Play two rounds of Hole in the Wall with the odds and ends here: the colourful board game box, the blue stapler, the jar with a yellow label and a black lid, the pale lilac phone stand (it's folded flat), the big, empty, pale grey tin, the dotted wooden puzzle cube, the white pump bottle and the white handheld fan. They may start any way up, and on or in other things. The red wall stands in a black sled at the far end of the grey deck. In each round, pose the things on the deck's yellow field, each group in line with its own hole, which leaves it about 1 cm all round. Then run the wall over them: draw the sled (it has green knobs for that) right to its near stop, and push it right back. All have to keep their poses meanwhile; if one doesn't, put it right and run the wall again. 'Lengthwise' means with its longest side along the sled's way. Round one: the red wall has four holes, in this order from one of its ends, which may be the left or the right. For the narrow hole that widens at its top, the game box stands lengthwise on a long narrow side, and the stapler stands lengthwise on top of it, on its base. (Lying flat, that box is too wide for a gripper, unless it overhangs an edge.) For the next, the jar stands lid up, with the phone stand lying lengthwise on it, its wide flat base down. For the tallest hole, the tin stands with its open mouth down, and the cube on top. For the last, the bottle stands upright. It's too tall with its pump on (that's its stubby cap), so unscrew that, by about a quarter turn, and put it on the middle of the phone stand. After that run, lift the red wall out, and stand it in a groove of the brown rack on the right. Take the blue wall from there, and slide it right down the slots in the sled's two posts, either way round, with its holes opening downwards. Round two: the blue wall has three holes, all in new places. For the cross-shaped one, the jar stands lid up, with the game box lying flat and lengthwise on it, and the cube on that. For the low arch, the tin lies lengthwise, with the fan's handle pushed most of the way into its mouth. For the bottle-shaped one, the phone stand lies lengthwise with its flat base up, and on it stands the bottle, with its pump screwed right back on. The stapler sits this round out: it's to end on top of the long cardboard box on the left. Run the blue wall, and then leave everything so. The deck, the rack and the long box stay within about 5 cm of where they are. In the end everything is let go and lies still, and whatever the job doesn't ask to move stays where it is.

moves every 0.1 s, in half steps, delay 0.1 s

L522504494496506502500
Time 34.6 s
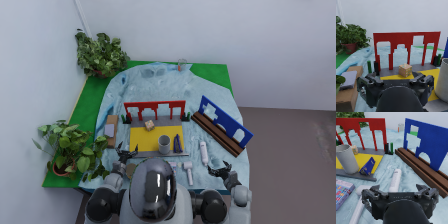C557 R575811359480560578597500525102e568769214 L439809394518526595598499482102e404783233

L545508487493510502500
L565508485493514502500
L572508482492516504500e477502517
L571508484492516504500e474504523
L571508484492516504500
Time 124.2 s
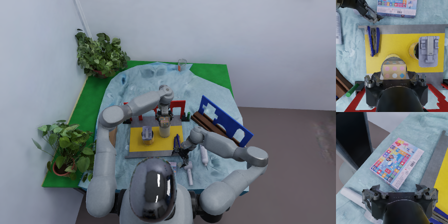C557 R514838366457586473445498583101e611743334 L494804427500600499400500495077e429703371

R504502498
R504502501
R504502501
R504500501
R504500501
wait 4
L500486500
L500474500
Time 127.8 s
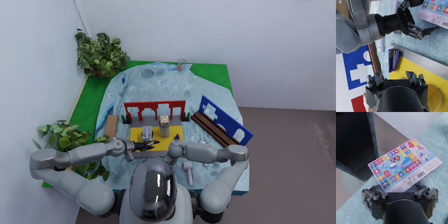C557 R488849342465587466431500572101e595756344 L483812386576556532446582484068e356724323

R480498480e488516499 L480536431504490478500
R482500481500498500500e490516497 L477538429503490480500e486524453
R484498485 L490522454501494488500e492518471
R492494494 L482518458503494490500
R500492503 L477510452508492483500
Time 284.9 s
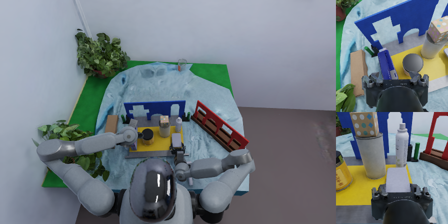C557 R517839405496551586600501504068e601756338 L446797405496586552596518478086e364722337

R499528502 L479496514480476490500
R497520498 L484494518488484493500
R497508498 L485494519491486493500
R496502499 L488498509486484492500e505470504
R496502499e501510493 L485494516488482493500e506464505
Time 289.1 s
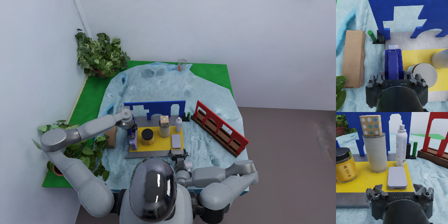C557 R517836393496551586600500504088e606763327 L439810416499596527600500502055e369711343

L500482503
Re502510484 L502482501
Re503514482 L502482501
L502484501
L500490503
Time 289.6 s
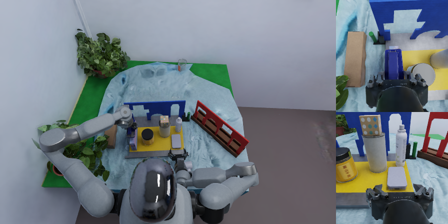C557 R518836393496551586600500504088e606765324 L439806416499596527600500502055e369710342

L500494503
L502496501
L502496501
L502496501
L502496501
L502496501
L502496501
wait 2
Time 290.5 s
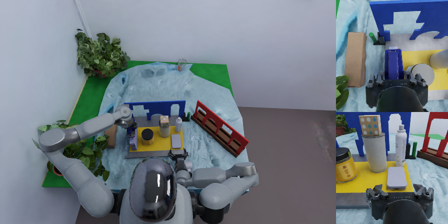C557 R518836393496551586600500504088e606765324 L439805416499596527600500502055e369710342

hold
hold
R502488527507500501474 L478488506
R506476555514500501474 L455474513
R506480548512502501481 L462478513
R506480548512502501495e500508490 L461488515
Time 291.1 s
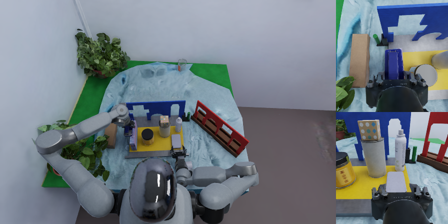C557 R519833399496546589600500504066e606764325 L434802417499596527600500502055e366709339

R503474558514500501500e499512489 L449494516
R510472569517500501500 L430492525
R509482547513500500500 L452494516
R508480549513502500500 L453506514
R503472561516500502500 L447514517
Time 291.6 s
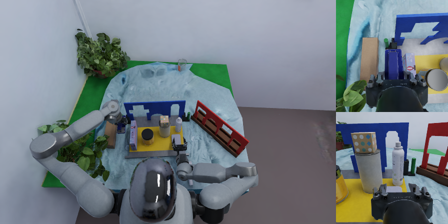C557 R521828412496536593600500504063e606765324 L422801421500596527600499502055e363708335

R506466573519500502500e490510503 L426518521e522406497
R506478551513502500500e492512497 L446510514e520434500
R502494520 L445518516
R496500502 L445532518
L433542519e519476512
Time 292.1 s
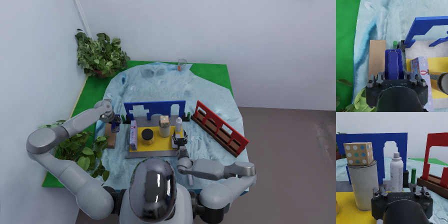C557 R522823423496526596600500504063e604767325 L410805425500596527600499502055e366695334

L439548516e518484516
L443550519
L447558512499500502490
L458568508
L468566508e522508530
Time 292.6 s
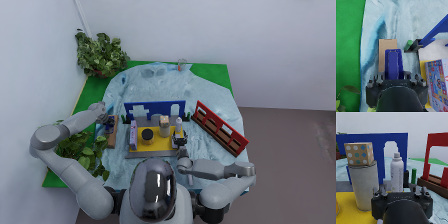C557 R521823423496526596600500504063e604767325 L398816429500596527600500501055e368695337

L476560504e528500532
L479540504
L484536501
L493532499
L497528500e523496523
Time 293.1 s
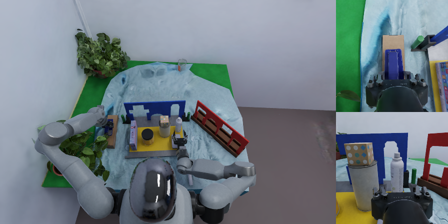C557 R521823423496526596600500504063e604767325 L393829430500596527600500502055e372697343

L496522502e527490524
L494518501
L493512502
L497512500
L498514499e521492516
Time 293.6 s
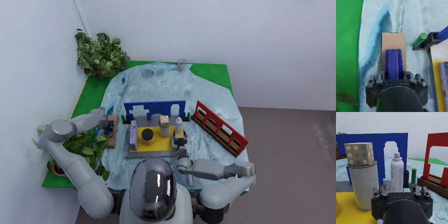C557 R521823423496526596600500504063e604767325 L393833430500596527600500502055e376697347

L498514499e524490518
L496514499
L493508502
L496506499
L497504498e508496506
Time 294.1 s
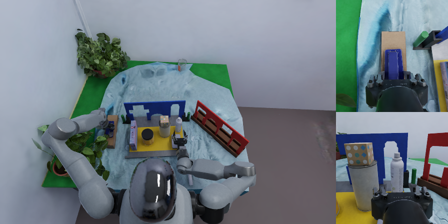C557 R521823423496526596600500504063e604767325 L393836430500596527600500502055e379696349

L498502499500500500520e508496506
L497502498500502500520
L497502498500500500518
L497504498499500502506
L497504498
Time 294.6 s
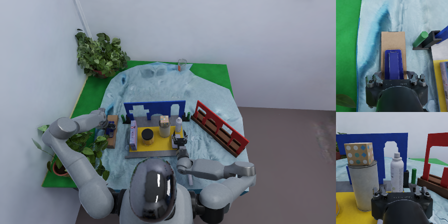C557 R521823423496526596600500504063e604767325 L393836431500596527600500501073e380696349

L497504498
L497504498
L497504498
L498504496
L498504496
L498504496
L498504496
L498504496
L498504496
L498502496
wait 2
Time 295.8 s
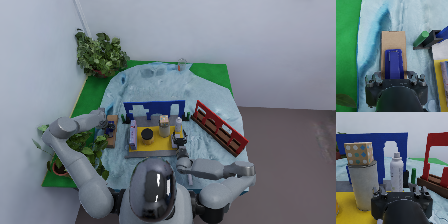C557 R521823423496526596600500504063e604767325 L393836431500596527600500501073e380696350

hold
L501492496
L501482496
L500458490
L501440486
L502430484e496444469
L505430481e500442470
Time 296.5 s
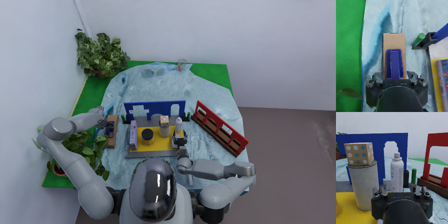C557 R521823423496526596600500504063e604767325 L392829428499596527600501501073e378691346

L503456487
R499508524 L502472491
R498514552 L500474487
R500512566 L501476496e517470498
R500512566 L503490500e527474508
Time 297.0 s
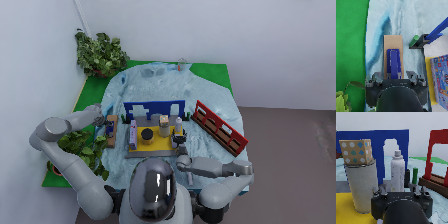C557 R521825427496527596600501504063e603767327 L393817425499596527600501501073e377682340

R501510551e482514507
R502508540e487514500
R502506520500500500460
R501504506500498500460 Le511492506
R500502500500498500460 Le511492506
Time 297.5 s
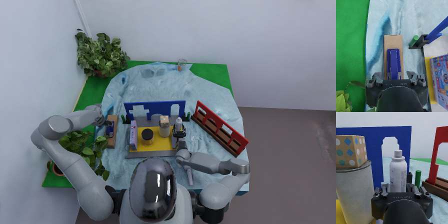C557 R520827438496526596600500504049e599770329 L393816425499596527600500501073e381679341

R503502500500500500460
R503500500500500500460
R503500500500500500460
R503490500
R503478500
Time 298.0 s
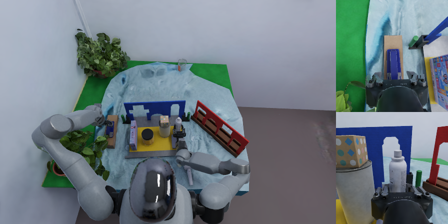C557 R520827438496526596600501504044e599769329 L393816425499596527600500501073e382678342

R502468501
R502464504 Le515492507
R502470504 Le517490508
R503476502
R502478501
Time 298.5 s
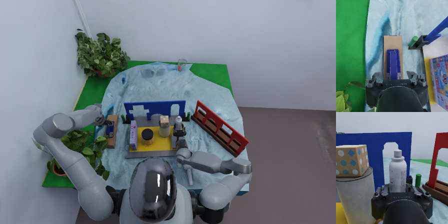C557 R520822438496527596600500504044e600767329 L393816425500596527600500501073e384677343

R503480502
R502480504
R503480502
R503482502e503502492
R503488502e503504492
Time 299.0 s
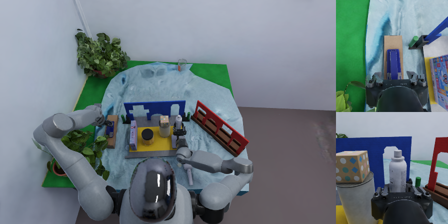C557 R520819438496527596600500504044e601766329 L393816425499596527600500501073e384677343

R502494501
hold
R500496500
R502496501
hold
hold
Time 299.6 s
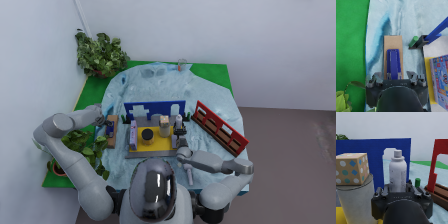C557 R521818438496526596600501504044e602767328 L393816425499596527600500501073e384677343

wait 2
R496496476 L501488498510500500494
R492494451 L505476496518498499494
R487498429 L511472486523498500500
R487498422 L516472482524500501500
R487496422e512516461 L520472478523500500500e448500440
R489498423e510520457 L524474476523500500500e442512435
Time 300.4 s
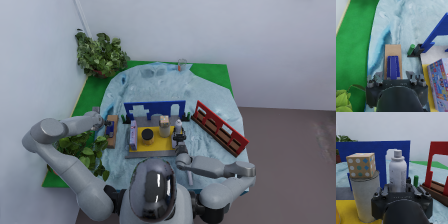C557 R519816427496526597600500504044e604767325 L394809426498590543600501502068e379673334

R489500423 L530474478527500498500
R490498431 L532476479524502498500
R490518454 L532478469527500498500
R495540474e494526472 L537472468534500499500e449536445
R501544488e491526475 L547480456536500500500e447552451
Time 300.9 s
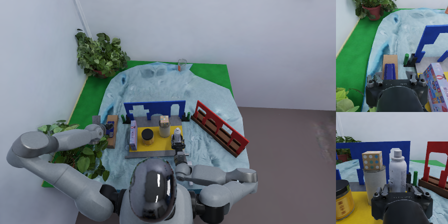C557 R517816410495525597600501505044e606771317 L399800422497574567600501503068e367676321

R501538493 L551482456537500498500
R500516500 L556488454535500497500
R497506500 L550496452534500499500
R497504500500500500522 L551502451534500499500e476586522
R497504500499500502522 L552504452534500499500e475608529
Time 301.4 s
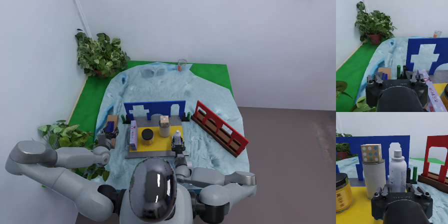C557 R517821409496526597600500504044e605774314 L408794415496548587600501504068e360686318

R498504499497500500520 L552510449527498498500
R500502497498500499507e499508489 L558514448521498499500
R500502497e499508489 L550512458514500498500e504586534
R500506497 L547524458e495584509
R500504497 L543526457
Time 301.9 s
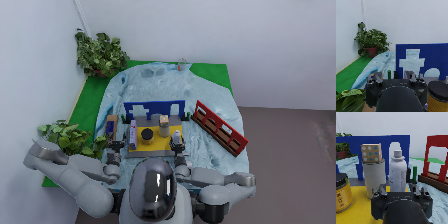C557 R517821410496526596600500504064e605775313 L422795403495525597600500505068e360711329

L558528454
R498504499 L540520468e485582471
R500504497 L525528471e477596444
R500504497 L536538470
R500504497 L535550464
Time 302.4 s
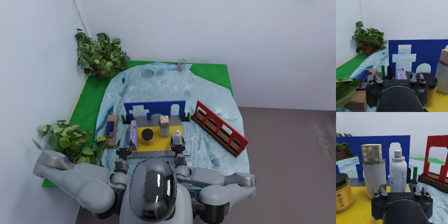C557 R517821410496526596600500504064e605775313 L432799396496525597600500504068e358730327

R501504498 L521536476e501580456
R500504497 L512534484
L509534489
Re499508489 L510534490
Re499508489 L506528492
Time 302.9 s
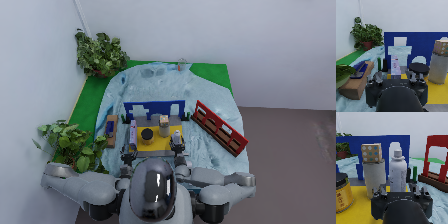C557 R517821409496526596600500504064e605775313 L439810389496525597600499505068e359750318

L505522494e502530474
L502518494e500526470
L501514496
L502512497
L502512497e501520476
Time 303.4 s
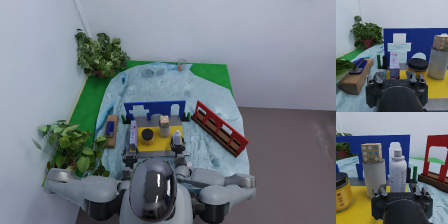C557 R517822409496526596600500504064e605776311 L440814388495525597600499505068e360756314

L502512497e500522467
L500514497
L501508498
L498502499
hold
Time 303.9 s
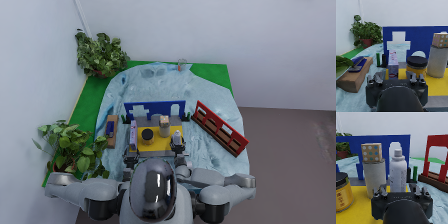C557 R517822409496526596600500504064e605776311 L441817387495525597600499505068e361759310

hold
R501496488
R501494476
R505488451
R506486434 Le498512470
R503490447e513506457 Le497514465
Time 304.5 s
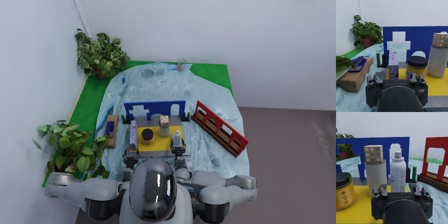C557 R517820403496526597600500504064e606775309 L441817387495525597600500505068e361760310

R495470461499496502537e516498459 L498506499507500501500
R493448467499492502537 L499508502514500501500
R475434483502486501527 L497518500516498502500
R463434499502484501509 L497520500519500502500e516540459
R462438506502486501500e504494501 L497520500517500501500e515540451
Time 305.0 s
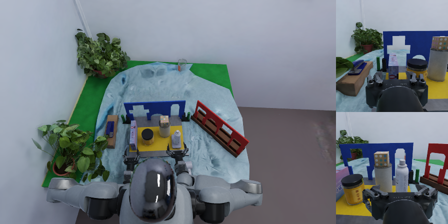C557 R513810395488527596599501512100e610774303 L442817388496514599600499504068e363765305

R454450507502486501500e493508502 L490522500516498502500
R442466506500486500500 L496516502519498502500
R438472508500486500500 L496520502516498502500e522538462
R434484510502486501500 L497516500508500503500e513526454
R431502510502486501500 L493510499
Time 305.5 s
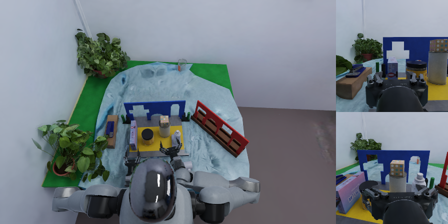C557 R499801396476527593597500525101e607775307 L442820388496500600600499504068e367774296

R435512508500486500500
R443526509500486500500e474524505 Le505510471
R445540508500486500500e474526500 Le506512459
R452550506498488499500
R459554507501486498500
